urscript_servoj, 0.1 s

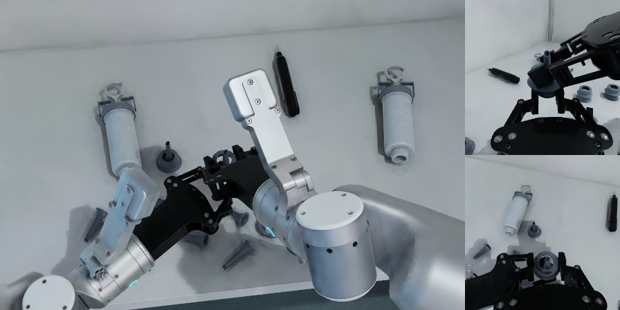R joints 60 22 -70 -96 87 32 -50, 570 37 165, 78 35 -52, 41 -91 0, 31. L joints -53 39 87 -72 -67 -32 -14, 570 41 126, 62 -78 9, -78 -63 1, 20. Camera 110 57 802, 59 -4 -81, -6 -100 0
servoj([1.0516, 0.3900, -1.2281, -1.6677, 1.5107, 0.5525, -0.8698]) # right
rq_move(143) # right
servoj([-0.9189, 0.6832, 1.5101, -1.2648, -1.1749, -0.5616, -0.2486]) # left
rq_move(182) # left

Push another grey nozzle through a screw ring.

servoj([1.0499, 0.3896, -1.2291, -1.6646, 1.5102, 0.5512, -0.8672]) # right
rq_move(184) # right
servoj([-0.9210, 0.6881, 1.5093, -1.2694, -1.1731, -0.5612, -0.2441]) # left
rq_move(255) # left
